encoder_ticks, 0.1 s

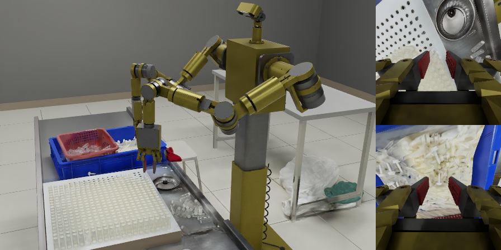R joints -44 98 -131 76 26 -115 54, 521 -225 123, 0 1 -100, 10 99 1, 39. L joints -150 -96 146 -56 -49 95 69, 566 169 134, -1 -12 -99, -89 46 -5, 33. Camera 941 1679 894, -32 -88 -34, -94 34 0
1545,3164,555,2918,2349,741,2659,39,337,954,3704,1416,1492,3127,2829,33

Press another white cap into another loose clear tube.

1545,3164,555,2918,2349,741,2659,40,362,990,3710,1335,1494,3158,3026,41
